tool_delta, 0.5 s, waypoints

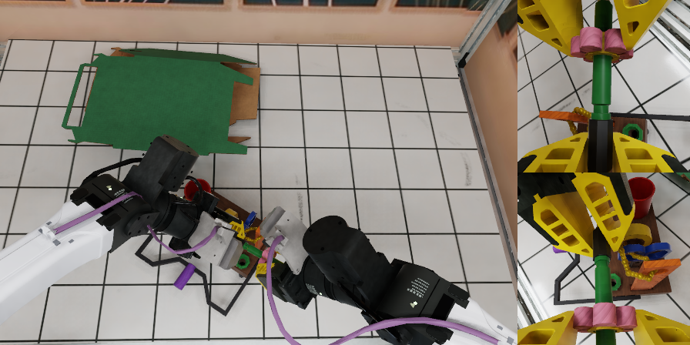R 52 667 179, -61 70 37, 58 7 81, 34. L -6 690 217, 76 64 -9, -42 37 -83, 14. Camera 859, 4 90 44, 100 -5 0

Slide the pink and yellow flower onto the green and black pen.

R496500509500499500490 L547499499499523507486
